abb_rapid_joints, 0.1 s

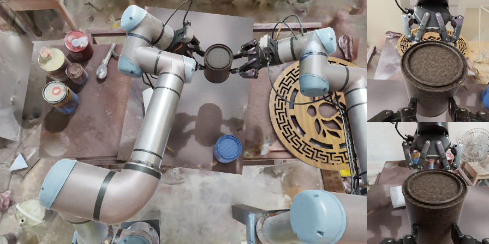R joints 79 -77 90 -102 -42 90, 628 -85 320, 13 73 -67, 98 -18 0, 51. L joints 72 -64 74 -109 -138 -102, 647 27 315, -13 -73 -67, -99 17 1, 50. Camera 214 160 1171, 24 -6 -97, -7 -100 4
T_ROB_R: MoveAbsJ [79.5,-76.9,89.6,-102.4,-41.8,90.4], vmax, fine, tool0;
T_ROB_R: g_MoveTo 50.8;
T_ROB_L: MoveAbsJ [71.8,-63.6,73.9,-109.1,-137.7,-101.9], vmax, fine, tool0;
T_ROB_L: g_MoveTo 50.1;

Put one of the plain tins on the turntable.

T_ROB_R: MoveAbsJ [80.1,-74.0,87.7,-102.9,-41.3,89.9], vmax, fine, tool0;
T_ROB_R: g_MoveTo 50.5;
T_ROB_L: MoveAbsJ [72.1,-61.7,72.5,-110.0,-137.6,-102.2], vmax, fine, tool0;
T_ROB_L: g_MoveTo 50.3;
